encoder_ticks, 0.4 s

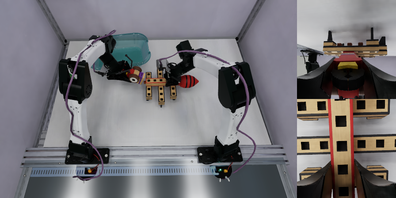R joints 20 113 83 -41 -40 -64, 364 -78 77, -1 69 -72, 100 1 0, 31. L joints -12 126 106 -73 28 -88, 382 115 101, -15 -45 -88, 97 -23 -4, 44. Camera -165 17 872, 48 0 -88, -1 -100 -1
2274,3339,2987,1581,1589,1325,31,1914,3483,3249,1218,2364,1050,44

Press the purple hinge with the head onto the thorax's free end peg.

2274,3342,2985,1582,1593,1321,17,1912,3485,3249,1228,2360,1051,30
